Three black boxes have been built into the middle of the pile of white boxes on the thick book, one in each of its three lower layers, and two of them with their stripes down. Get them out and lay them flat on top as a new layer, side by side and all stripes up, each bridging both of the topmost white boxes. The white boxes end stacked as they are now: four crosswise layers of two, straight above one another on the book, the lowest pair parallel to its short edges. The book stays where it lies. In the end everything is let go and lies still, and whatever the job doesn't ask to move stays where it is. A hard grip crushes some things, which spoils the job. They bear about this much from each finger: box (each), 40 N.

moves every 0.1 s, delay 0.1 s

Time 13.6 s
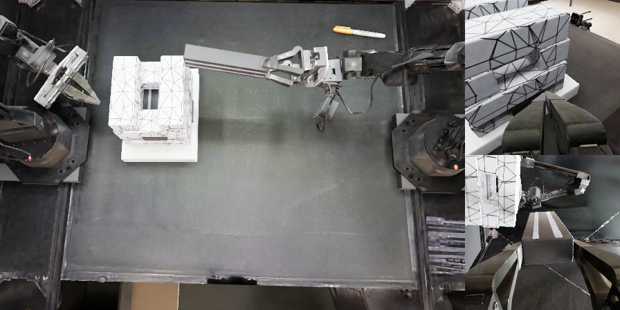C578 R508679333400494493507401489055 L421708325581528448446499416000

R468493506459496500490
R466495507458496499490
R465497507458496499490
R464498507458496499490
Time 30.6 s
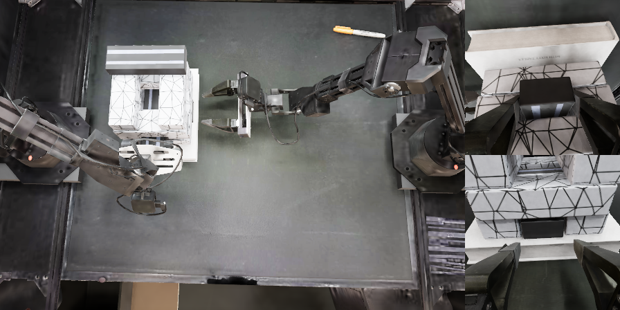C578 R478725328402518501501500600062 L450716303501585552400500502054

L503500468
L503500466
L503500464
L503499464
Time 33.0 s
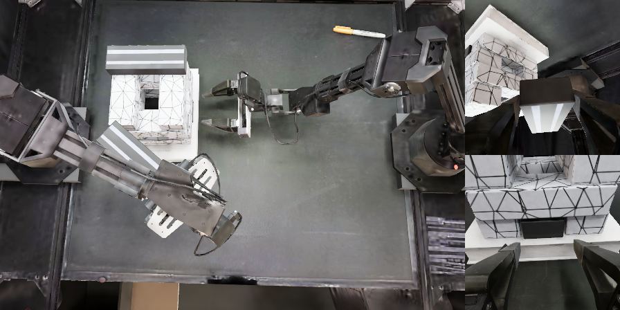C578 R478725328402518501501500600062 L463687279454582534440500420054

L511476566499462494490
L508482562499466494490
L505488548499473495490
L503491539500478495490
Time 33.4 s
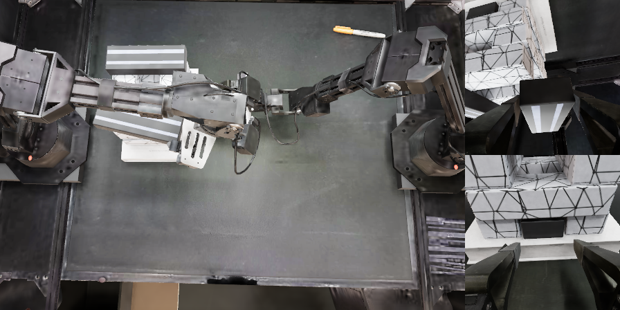C578 R478725328402518501501500600062 L467682302446583511482501402054

L502495523500487496490
L502498512500493496490
L501501504500497497490
L500503501500498497490
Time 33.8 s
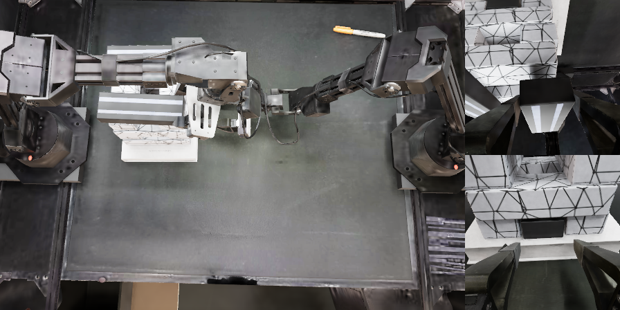C578 R478725328402518501501500600062 L468683310447585503497501400054

hold
L499497502
L499494502
L499493501
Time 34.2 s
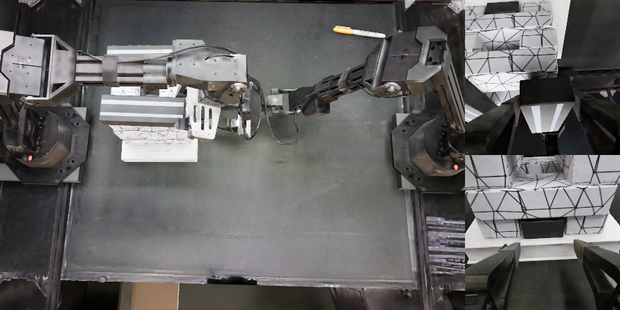C578 R478725328402518501501500600062 L469685310447585502497501400054

L499494501
L499494501
L499495501
L499497501
hold
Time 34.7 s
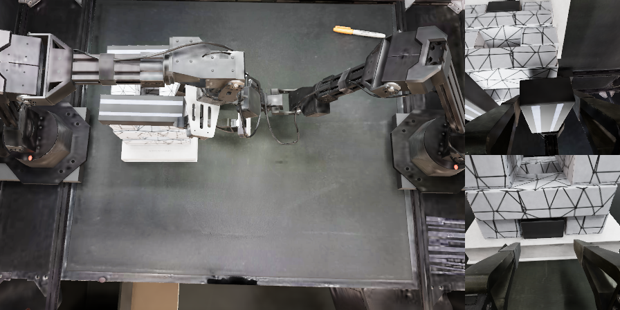C578 R478725328402518501501500600062 L468683311449586502498501400054

hold
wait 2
L500504499
L499508499501499500490
L499509499
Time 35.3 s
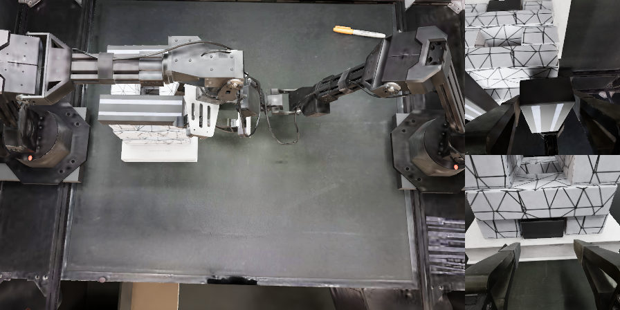C578 R478725328402518501501500600062 L468684311449586502499501400054

L500509499500499500490
L500505499
L500503499
hold
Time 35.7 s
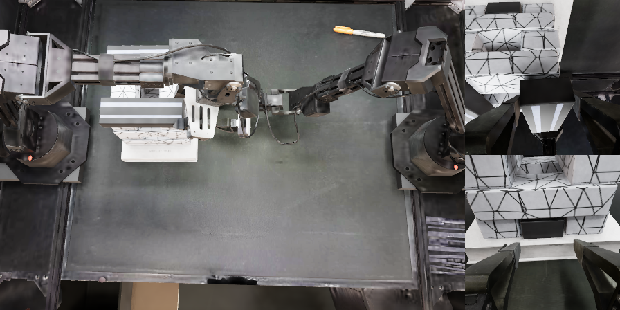C578 R478725328402518501501500600062 L468686311448586501500502400054

hold
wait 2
R496500498 L501505499
R491502497 L500509500
R488502497 L500508500
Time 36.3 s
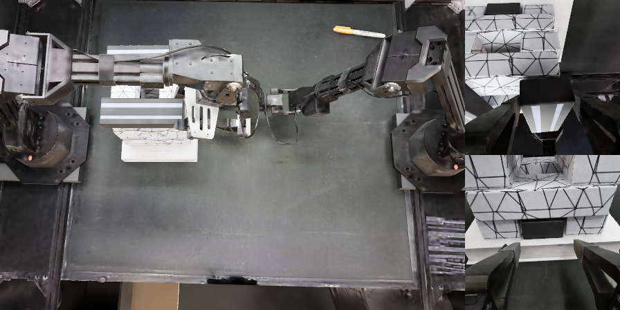C578 R477725328402517501501500600062 L468687311449586501500502400054

R488503496 L501504500
R493503498 L500502500500500501514
R496501499 L500502500500500501508
R498501500 L500502500500500501506
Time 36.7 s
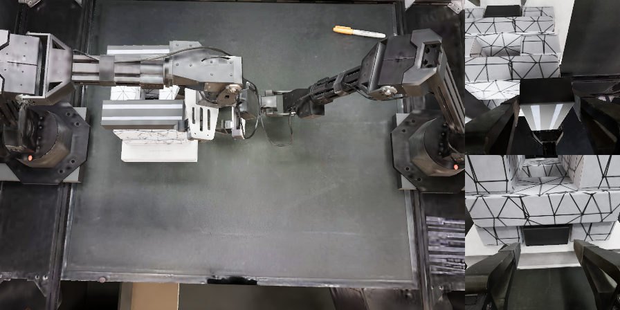C578 R474725327402517501501500600062 L468688311449586501500502400058

R499502500
R499502500
R499502500
L502500500
L504499500500500499500
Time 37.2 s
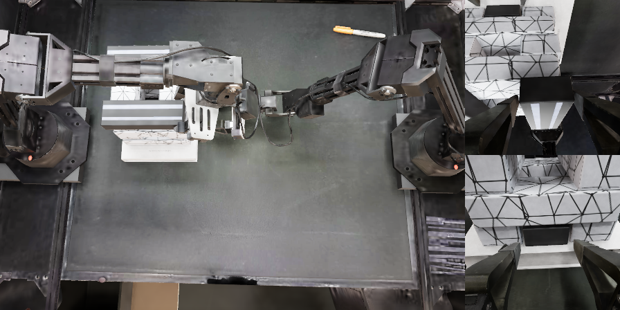C578 R474725327402517501501500600062 L468688311448586501500502400061

L504489500
L504480500
L505474500
L505472499499501497500
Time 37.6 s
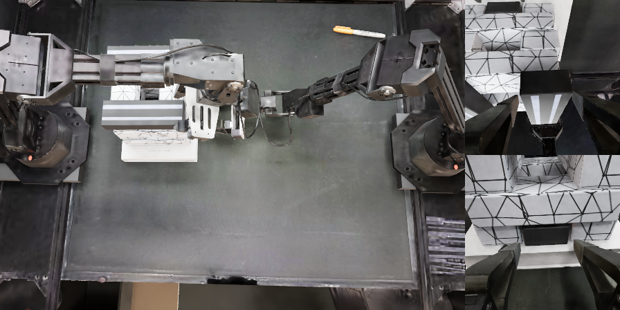C578 R474725327402518501501500600062 L468685311448586501501502400061

L497477484499507494500
L489483470498513492500
L477486451499520487500
L468489441500523484500
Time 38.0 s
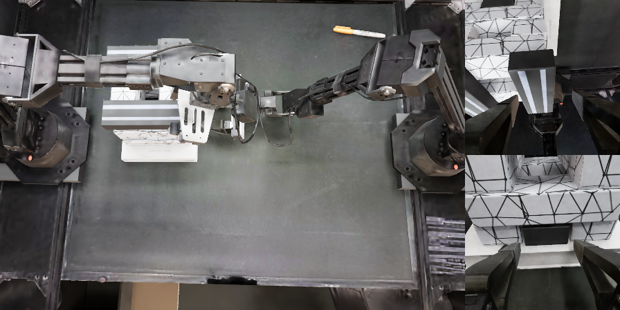C578 R474726327402518501501500600062 L466678305454588504493501400061

L464493443499523483500
L462496448497521483500
L467499460496517485500
L471500468496514487500
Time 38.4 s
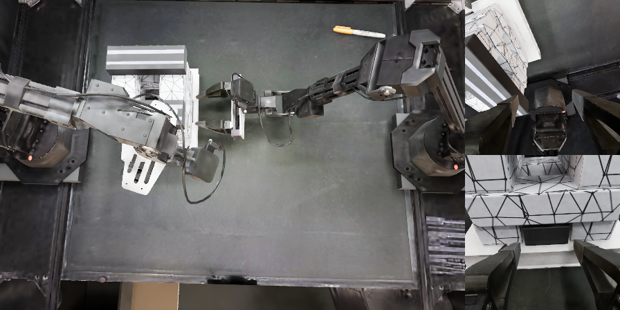C578 R474726327402518501501500600062 L453675286474596511467502406061

L479502479497510491500
L484502485498508494500
L492503492499504497500
L497502496
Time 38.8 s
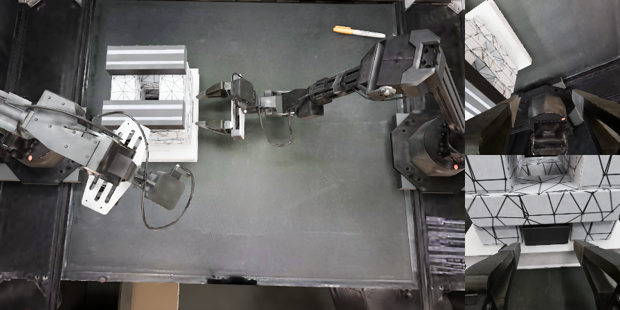C578 R474726327402518501501500600062 L445675279486599510456503410061

L500502499
L501502499
L501503499
L502502499
L501502499
